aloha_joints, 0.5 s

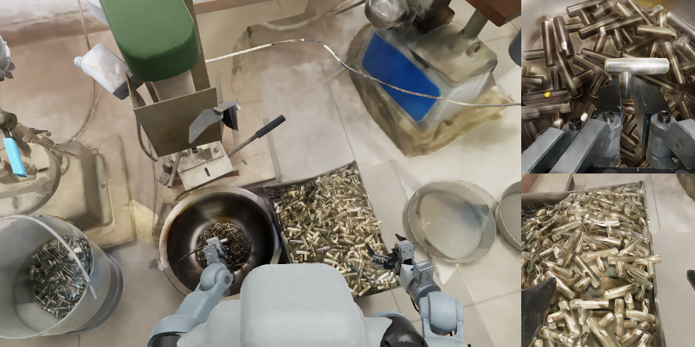R joints -121 69 70 134 28 -28 -29, 303 -335 380, 79 21 -58, 25 -97 -1, 101. L joints 78 -68 -5 -93 -52 19 -37, 381 199 58, 58 4 -81, 26 -96 14, 10. Camera 0 46 1542, 42 -1 -91, -3 -100 0
[1.370, -1.188, -0.091, -1.626, -0.902, 0.324, -0.639, 0.10, -2.118, 1.213, 1.217, 2.346, 0.485, -0.486, -0.507, 1.00]

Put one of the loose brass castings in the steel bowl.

[1.340, -1.210, -0.072, -1.563, -0.889, 0.303, -0.619, 0.00, -2.118, 1.213, 1.217, 2.346, 0.485, -0.486, -0.507, 1.00]
